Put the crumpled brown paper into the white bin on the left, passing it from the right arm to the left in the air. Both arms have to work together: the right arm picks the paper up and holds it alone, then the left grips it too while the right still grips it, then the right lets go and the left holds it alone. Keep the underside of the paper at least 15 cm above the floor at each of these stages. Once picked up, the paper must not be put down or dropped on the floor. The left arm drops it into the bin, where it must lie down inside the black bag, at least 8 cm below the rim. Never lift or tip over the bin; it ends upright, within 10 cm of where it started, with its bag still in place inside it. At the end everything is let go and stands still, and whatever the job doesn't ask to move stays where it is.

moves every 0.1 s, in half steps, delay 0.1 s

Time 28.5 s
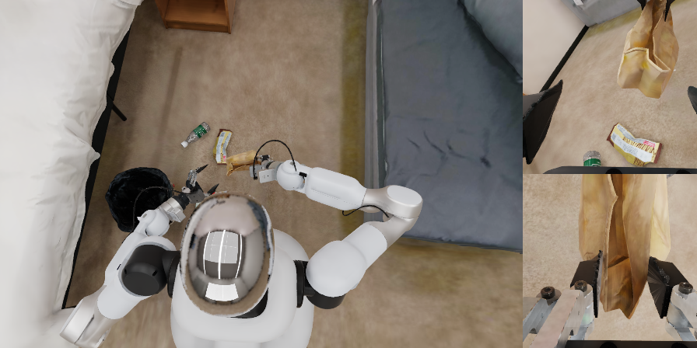C573 R502793357460580545488446584032e611709287 L462779342566527570538568437097e383727210

R501492490506504503490 L504500496501506508500
R503494488506502501490e507498489 L502500498503508510495
R501490492510504503490e509498487 L505500493501510514495
R501490490508504503490 L504500496501510514500
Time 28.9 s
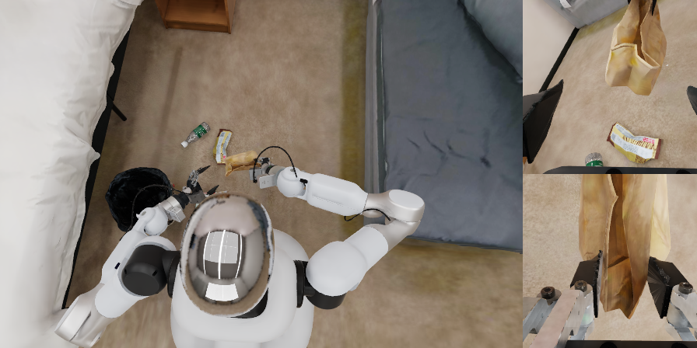C573 R501790356459575552492441580032e613710284 L463780340568532566529571436095e380726212

R501494488511504505490 L504496498504514516500
R501494492515504507490 L502500498502516520500
R503504488506504503490 L500496502501510512500
R503506490 L502494504
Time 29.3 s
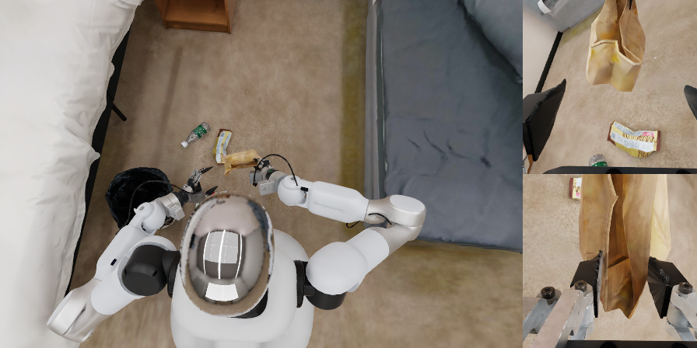C573 R501788355458569559496433575032e614711281 L463780339570539560514574434093e376723215

hold
hold
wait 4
L518514518502500500500
L536526539504500500500
